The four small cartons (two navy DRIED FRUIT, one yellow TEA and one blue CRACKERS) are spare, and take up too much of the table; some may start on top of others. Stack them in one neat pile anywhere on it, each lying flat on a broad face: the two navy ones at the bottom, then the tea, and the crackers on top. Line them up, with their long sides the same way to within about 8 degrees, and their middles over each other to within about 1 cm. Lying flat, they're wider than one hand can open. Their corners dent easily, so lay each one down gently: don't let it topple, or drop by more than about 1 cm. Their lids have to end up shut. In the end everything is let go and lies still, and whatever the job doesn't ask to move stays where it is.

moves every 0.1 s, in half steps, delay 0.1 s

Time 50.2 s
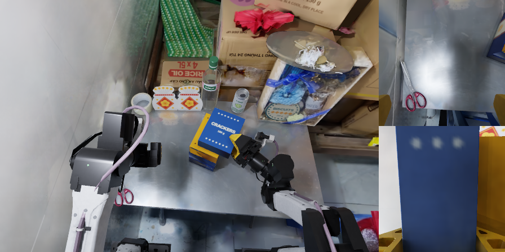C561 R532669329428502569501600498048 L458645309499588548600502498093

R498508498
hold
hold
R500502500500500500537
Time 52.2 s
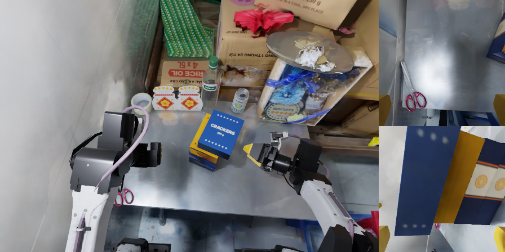C561 R546673320415528544538591517094 L458645309499588548600502498093

R513476524601438418500
R512486528600438414500
R510492531596440413500
R502500528585442417500
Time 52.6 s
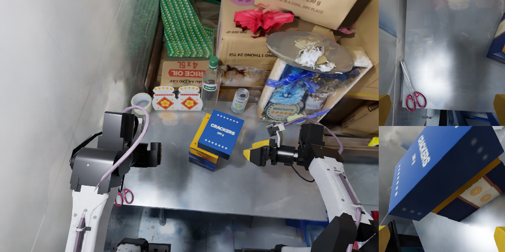C561 R547669322417546531554554564094 L458645309499588548600502498093

R497506527572448422500
R492510528557458433500
R487510527543466444500
R494506522527480464500
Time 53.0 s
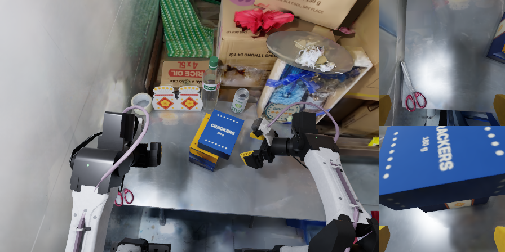C561 R545669324427562529548516586094 L458645309499588548600502498093

R502502518516490478500
R507500513508498488500
R504496511507498492500
R502494512505500497500
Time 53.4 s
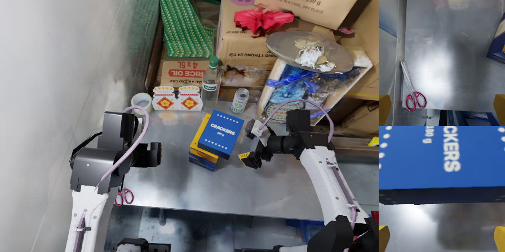C561 R544671325433568529543504590094 L458645309499588548600502498093

R500492510
R500492508
R499494506
R499498504
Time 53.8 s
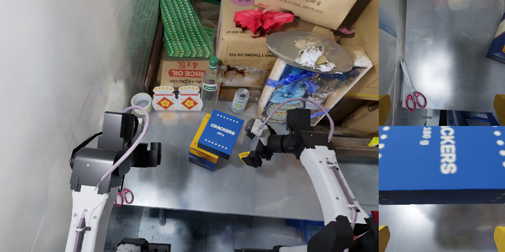C561 R544670326433568530543502590094 L458645309499588548600502498093

hold
hold
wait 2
R489504504
R477506509498498500500
